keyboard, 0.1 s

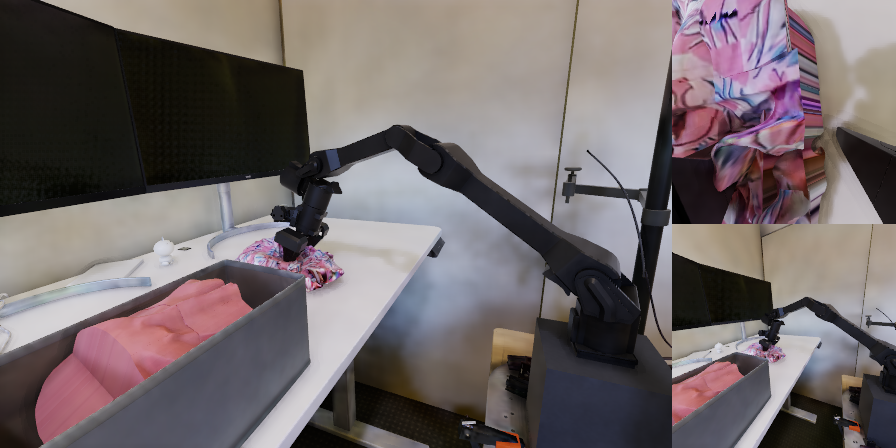R -107 262 738, -39 92 6, 30 6 95, 78. Camera 288, -1 23 97, 100 3 0

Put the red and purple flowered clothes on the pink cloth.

-
